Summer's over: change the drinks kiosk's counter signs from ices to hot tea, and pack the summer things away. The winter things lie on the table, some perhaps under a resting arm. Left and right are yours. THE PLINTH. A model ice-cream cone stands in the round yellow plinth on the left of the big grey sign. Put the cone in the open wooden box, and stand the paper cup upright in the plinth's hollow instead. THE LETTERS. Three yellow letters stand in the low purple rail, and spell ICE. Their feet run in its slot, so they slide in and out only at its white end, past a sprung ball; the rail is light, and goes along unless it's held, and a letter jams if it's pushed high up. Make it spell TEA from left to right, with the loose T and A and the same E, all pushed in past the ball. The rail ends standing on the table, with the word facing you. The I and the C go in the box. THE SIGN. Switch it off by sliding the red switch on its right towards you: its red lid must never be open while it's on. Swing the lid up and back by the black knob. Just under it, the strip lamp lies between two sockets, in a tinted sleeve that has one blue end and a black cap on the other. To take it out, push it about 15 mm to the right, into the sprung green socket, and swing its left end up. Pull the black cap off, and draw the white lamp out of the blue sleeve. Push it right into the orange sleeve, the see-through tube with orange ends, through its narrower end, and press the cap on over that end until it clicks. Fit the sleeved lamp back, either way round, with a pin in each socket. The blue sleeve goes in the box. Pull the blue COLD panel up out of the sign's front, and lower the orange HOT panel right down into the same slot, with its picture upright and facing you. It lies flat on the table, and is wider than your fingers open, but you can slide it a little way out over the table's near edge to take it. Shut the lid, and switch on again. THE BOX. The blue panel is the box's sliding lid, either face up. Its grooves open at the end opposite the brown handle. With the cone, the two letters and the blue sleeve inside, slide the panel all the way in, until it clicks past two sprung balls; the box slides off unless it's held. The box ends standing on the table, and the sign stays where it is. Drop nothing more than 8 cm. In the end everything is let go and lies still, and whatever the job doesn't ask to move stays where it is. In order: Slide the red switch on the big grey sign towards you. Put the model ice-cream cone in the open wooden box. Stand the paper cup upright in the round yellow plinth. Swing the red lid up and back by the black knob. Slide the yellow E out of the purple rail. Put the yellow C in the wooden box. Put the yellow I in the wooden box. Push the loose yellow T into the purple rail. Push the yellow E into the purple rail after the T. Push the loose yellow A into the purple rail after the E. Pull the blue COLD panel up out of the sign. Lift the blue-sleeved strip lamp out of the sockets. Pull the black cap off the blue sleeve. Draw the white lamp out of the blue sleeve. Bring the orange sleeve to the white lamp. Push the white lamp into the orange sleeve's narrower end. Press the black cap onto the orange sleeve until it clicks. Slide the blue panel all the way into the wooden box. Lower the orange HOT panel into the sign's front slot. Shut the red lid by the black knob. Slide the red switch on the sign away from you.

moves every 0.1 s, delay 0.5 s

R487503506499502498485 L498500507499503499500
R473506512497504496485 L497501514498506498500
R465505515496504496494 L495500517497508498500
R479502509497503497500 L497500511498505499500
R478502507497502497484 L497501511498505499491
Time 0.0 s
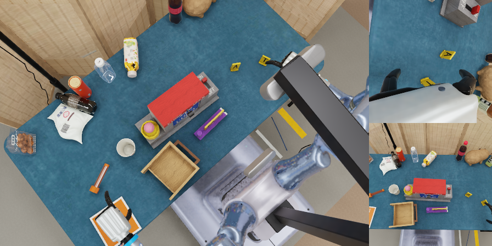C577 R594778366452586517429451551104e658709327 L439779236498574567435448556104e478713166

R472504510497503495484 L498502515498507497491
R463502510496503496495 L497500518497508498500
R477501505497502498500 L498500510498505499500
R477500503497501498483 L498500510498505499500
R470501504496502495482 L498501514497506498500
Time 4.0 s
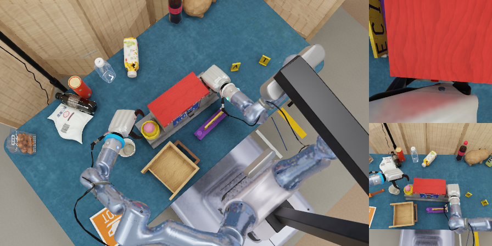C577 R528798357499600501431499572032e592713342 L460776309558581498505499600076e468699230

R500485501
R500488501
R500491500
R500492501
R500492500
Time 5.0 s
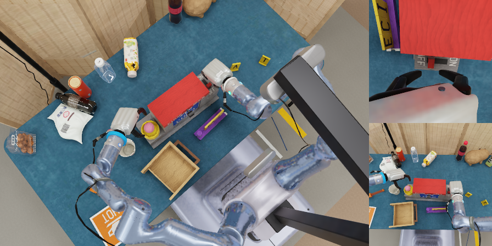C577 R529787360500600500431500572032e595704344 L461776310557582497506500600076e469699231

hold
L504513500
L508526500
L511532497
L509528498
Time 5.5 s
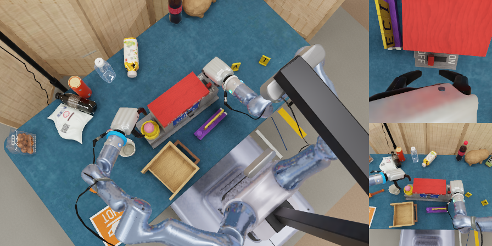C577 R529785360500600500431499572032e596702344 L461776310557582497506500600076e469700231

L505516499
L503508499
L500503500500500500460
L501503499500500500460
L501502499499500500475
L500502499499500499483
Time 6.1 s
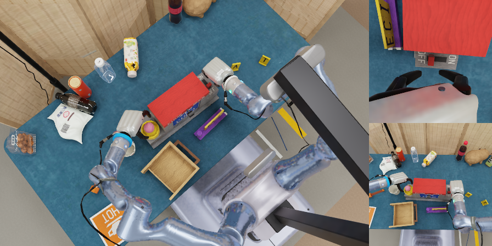C577 R529785360500600500431500572032e596702344 L464787310557582497506500600076e468705232

L501502499500500500483
L501502498500501500483
L501491499
L501480499
L500464500
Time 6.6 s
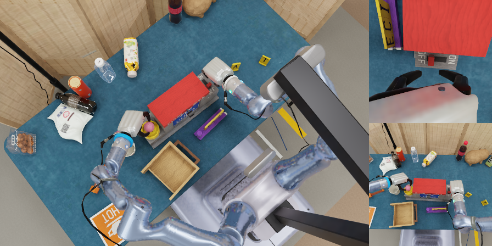C577 R529785360500600500431500572032e596702344 L464788310557582497506500600042e468706232

L499457499
L498472499
L499492499
L502503498
L502502499
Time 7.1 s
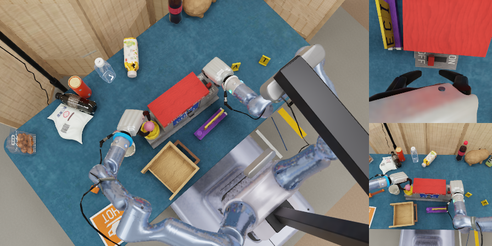C577 R529785360500600500431500572032e596702344 L465782310558582496507500600042e468702232

L501502499
hold
hold
L501501499
hold
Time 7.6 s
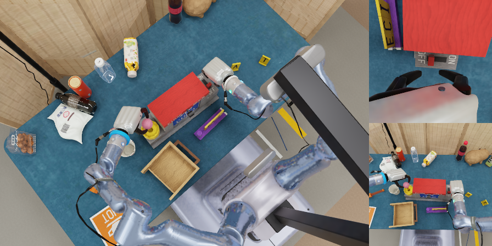C577 R529785360500600500431500572032e596702344 L464773310557582497506500600042e469693230

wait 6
L503501494502504506490
L506502488505509512490
L506500485506510513490
L505500484506510513490
L506501483506510513490
L506501482505509513490
L506502479505509513490
L507501479506510513490
L508503477505509513490
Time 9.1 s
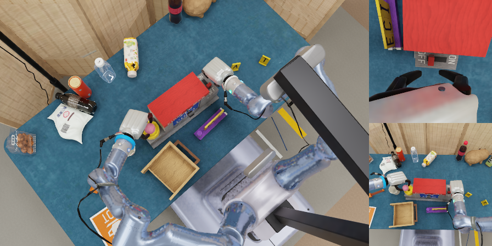C577 R529785360500600500431500572032e596702344 L467774305542591495521496598042e469690226

L508503476505509514490
L508504474505509514490
L508505473505509513490
L509507472505509513490
L509507472505510514490
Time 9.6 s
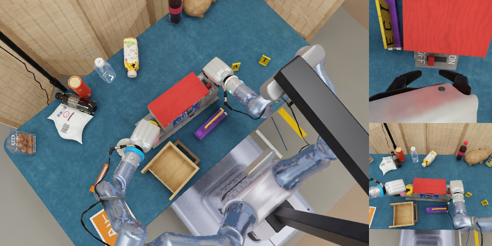C577 R529785360500600500431500572032e596702344 L471776295517599499541493591042e468685217

L510509472505510514490
L509510472505509514490
L510513471504508514490
L510514472504509514490
L510516474503509513490
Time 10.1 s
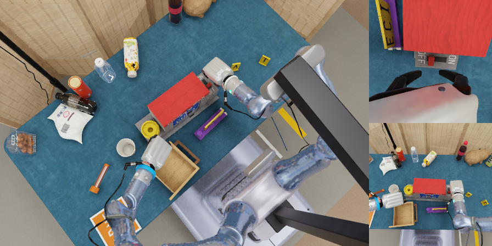C577 R529785360500600500431500572032e596702344 L477779282491599509559498581042e468683207

L509517476503509514490
L510521480503508513490
L509524483503507511490
L505529490501504506490
L502533495
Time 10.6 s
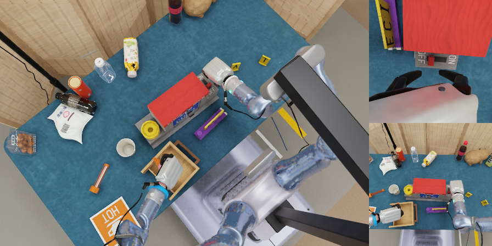C577 R529785360500600500431500572032e596702344 L482785268467592522572509568042e468685197

L499534499
L500535500
L500521500500500501515
L500507499500500501515
L499500500500500500511
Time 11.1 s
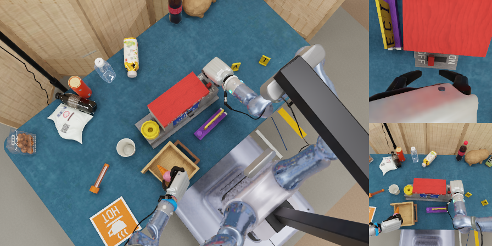C577 R529785360500600500431500572032e596702344 L486796260454583531578520560042e467694190

hold
hold
hold
L501489498
L504478496
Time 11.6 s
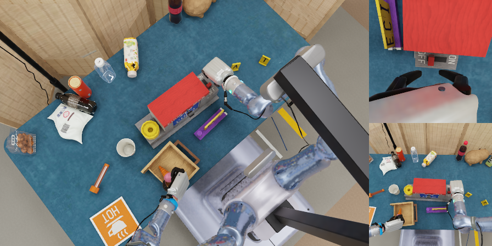C577 R529785360500600500431500572032e596702344 L486807260454583531578521560045e465705190

L502466498
L498460500
L497456501
L499456501
L486470507500495497515
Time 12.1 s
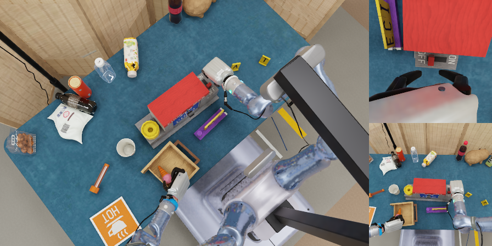C577 R529785360500600500431500572032e596702344 L487804259455584531578520560045e466702190

L473484513500491493515
L470492513500491494509
L472496515500491494516
L470499517499490492515
L472500517499491493509
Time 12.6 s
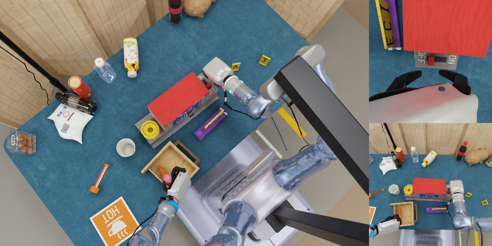C577 R529785360500600500431500572032e596702344 L487784260456584530577519561048e470684190

L473502517499491493516
L471505517499490492516
L472505516499491493509
L474506517498491493516
L472507519498489492515
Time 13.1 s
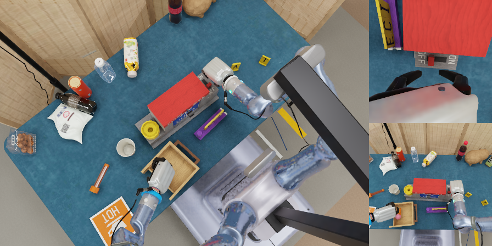C577 R529785360500600500431500572032e596702344 L472781267463591521567510574067e470682195

L473506517499490494508
L473506516498490493505
L472507518498489492505
L476505517499491495500
L478506516498491494500
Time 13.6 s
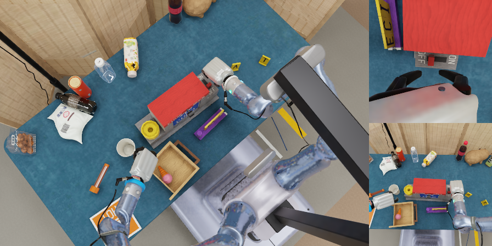C577 R529785360500600500431500572032e596702344 L458784275475596512553503584090e467687201

L477505515498490493500
L478504514499491495500
L487504508499494497500
L489503507499495498500
L489503508499495497500
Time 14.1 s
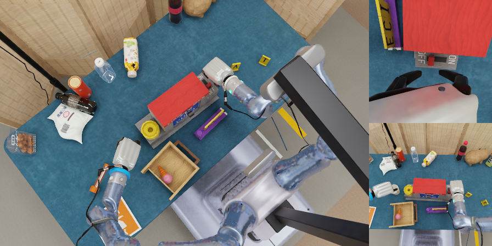C577 R529785360500600500431500572032e596702344 L445787283487599505537500593095e465694209

L489503508499495497500
L492503506499496498500
L493502504500497499500
L493501504500497499500
L493502504499496498500
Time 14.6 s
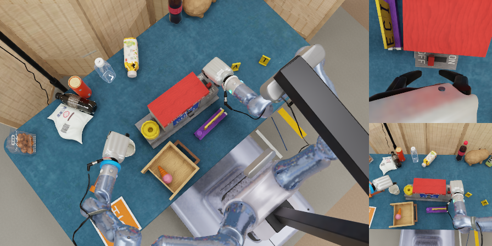C577 R529785360500600500431500572032e596702344 L437789288495600502524500597095e464698214

L493502504499496498500
L494502503
L497501502
hold
hold
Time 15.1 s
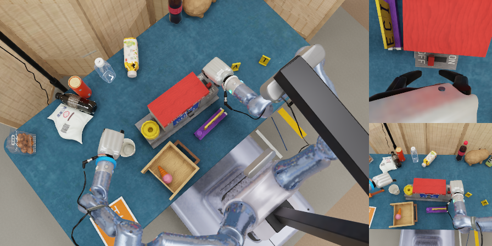C577 R529785360500600500431500572032e596702344 L433789291499600501518500598095e464701217

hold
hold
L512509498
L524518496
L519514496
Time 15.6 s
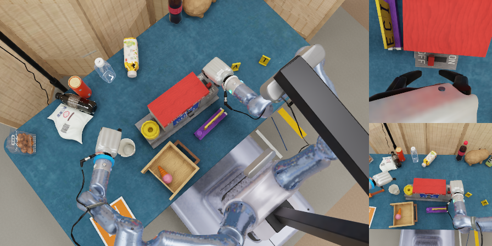C577 R529785360500600500431500572032e596702344 L431790292500600500515500599095e464702218

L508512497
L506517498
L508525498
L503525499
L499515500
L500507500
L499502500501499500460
